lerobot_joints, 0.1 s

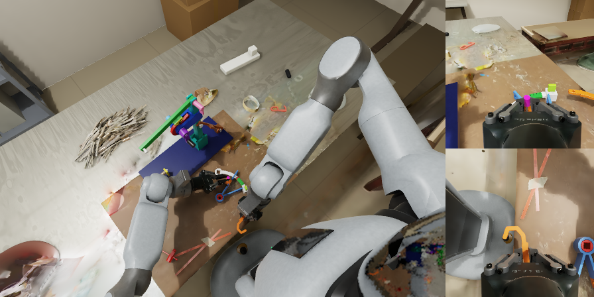R joints 23 68 -106 121 71 -37 7, 218 -15 46, -5 25 -97, 99 16 -1, 12. L joints 40 -58 20 -77 -14 1 65, 380 -53 60, -18 -85 -50, -98 21 1, 12. Camera 138 129 960, 36 -24 -90, -55 -83 0
{"right_j1.pos": 23.3, "right_j2.pos": 68.0, "right_j3.pos": -106.0, "right_j4.pos": 120.8, "right_j5.pos": 71.1, "right_j6.pos": -37.4, "right_j7.pos": 7.0, "right_grip.pos": 11, "left_j1.pos": 39.8, "left_j2.pos": -58.2, "left_j3.pos": 20.0, "left_j4.pos": -77.4, "left_j5.pos": -14.4, "left_j6.pos": 1.3, "left_j7.pos": 65.1, "left_grip.pos": 12}

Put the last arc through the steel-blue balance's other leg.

{"right_j1.pos": 24.6, "right_j2.pos": 71.4, "right_j3.pos": -107.7, "right_j4.pos": 118.4, "right_j5.pos": 72.4, "right_j6.pos": -35.1, "right_j7.pos": 6.7, "right_grip.pos": 0, "left_j1.pos": 39.8, "left_j2.pos": -58.2, "left_j3.pos": 20.0, "left_j4.pos": -77.4, "left_j5.pos": -14.4, "left_j6.pos": 1.3, "left_j7.pos": 65.1, "left_grip.pos": 0}
